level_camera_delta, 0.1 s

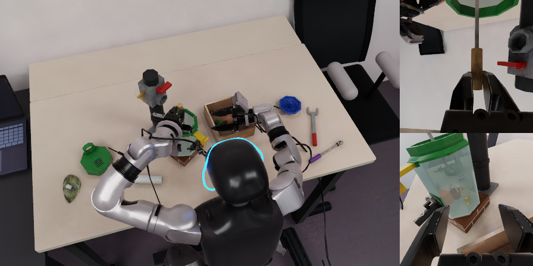R 48 957 642, -98 18 -4, 0 20 98, 59. L -59 796 568, 23 38 90, -97 1 24, 13. Camera 1067, 0 85 53, 100 0 0

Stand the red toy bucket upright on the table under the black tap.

R485503487500489498501 L500500500500500500487
